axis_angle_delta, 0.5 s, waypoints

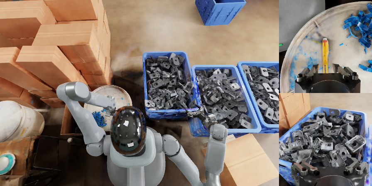R 305 -459 547, 76 30 -58, 37 -93 1, 97. L 284 198 366, 0 0 -100, 25 97 0, 37. Camera -47 -39 1570, 42 0 -91, 1 -100 0

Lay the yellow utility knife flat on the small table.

left position: 0.2 -0.2 -2.1; rotation: -0.63 -0.54 0.55 0.3; gripper: 3.8
